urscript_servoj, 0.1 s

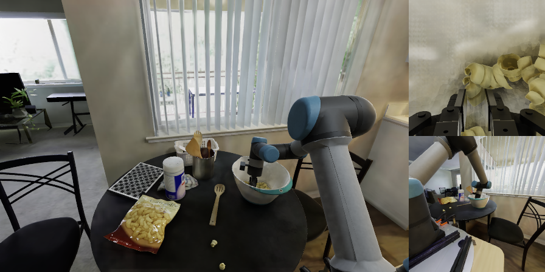R joints -190 -47 90 -116 -81 -72, 622 67 34, -26 20 -95, 83 -45 -32, 17. Camera -97 527 744, 88 -25 -41, -27 -96 0
servoj([-3.3122, -0.8163, 1.5716, -2.0331, -1.4149, -1.2590])
rq_move(203)

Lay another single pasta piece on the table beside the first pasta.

servoj([-3.3173, -0.8237, 1.5760, -2.0306, -1.4168, -1.2638])
rq_move(202)
